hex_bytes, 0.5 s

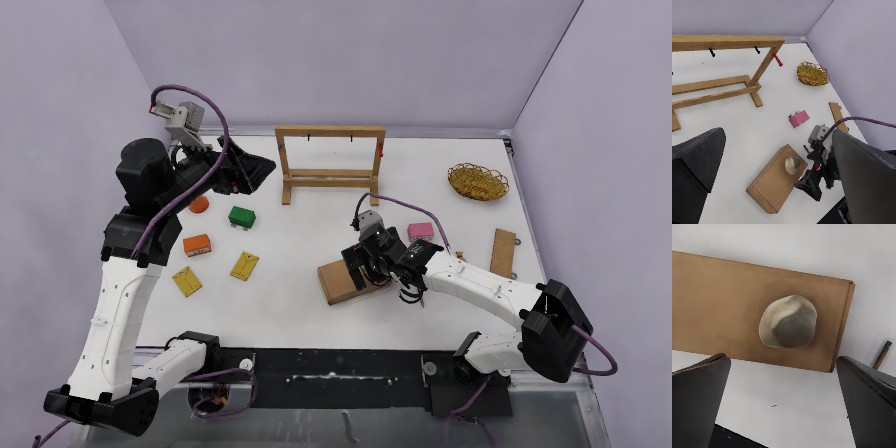R 95 866 369, -25 83 50, 89 -1 46, 86. L -151 550 446, 60 15 79, 74 -48 -47, 91. Camera 974, 1 87 50, 100 -1 0

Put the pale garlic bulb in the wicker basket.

80A8018FA8187FE8030E1800800800800800800000
